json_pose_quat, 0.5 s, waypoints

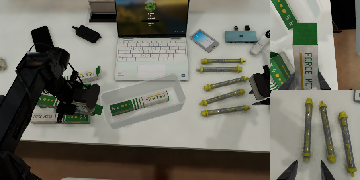R 364 -331 77, -5 56 -82, 98 17 6, 37. L 298 256 138, -3 -17 -98, -99 15 0, 32. Camera 3 4 850, 45 9 -89, 5 -100 -7
{"right": {"position": [0.364, -0.331, 0.077], "rotation": [0.207, -0.608, -0.736, -0.212], "gripper": 0.037}, "left": {"position": [0.298, 0.256, 0.138], "rotation": [0.067, 0.649, -0.755, 0.056], "gripper": 0.032}}

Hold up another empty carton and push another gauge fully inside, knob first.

{"right": {"position": [0.364, -0.339, 0.071], "rotation": [0.232, -0.613, -0.731, -0.190], "gripper": 0.038}, "left": {"gripper": 0.027}}
